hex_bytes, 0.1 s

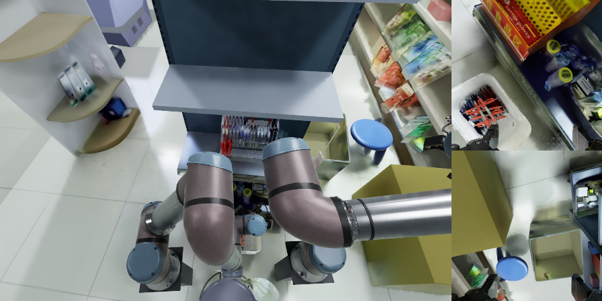R 668 566 374, 19 88 44, -93 1 38, 87. L 95 1113 333, -2 93 38, 67 -27 70, 88. Camera 998, -2 82 57, 100 2 0

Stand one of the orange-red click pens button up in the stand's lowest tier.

80080080080080080000580E79593A85A79370F000
